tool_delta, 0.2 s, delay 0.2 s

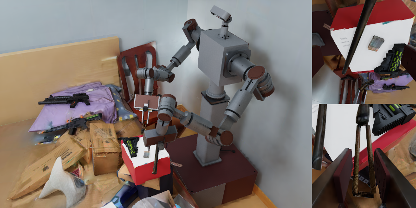R -65 1038 1331, -10 76 -64, -99 1 17, 22. L 6 986 1058, -11 93 36, -96 -1 -27, 84. Camera 1552, 0 56 83, 100 0 0

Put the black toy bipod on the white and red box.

R518468556502499498478 L498500502500500500501
